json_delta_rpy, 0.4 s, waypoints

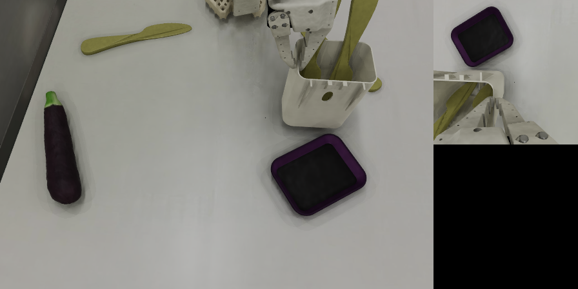R 207 41 133, 23 5 -97, -5 -100 -6, 2. Camera 479 -40 495, -43 0 -90, 2 100 -1

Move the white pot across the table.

{"arm": {"position": {"x": 13.5, "y": -112.3, "z": -3.9}, "rotation": {"roll": -3.4, "pitch": 0.1, "yaw": -13.3}, "grip": 0.01}}
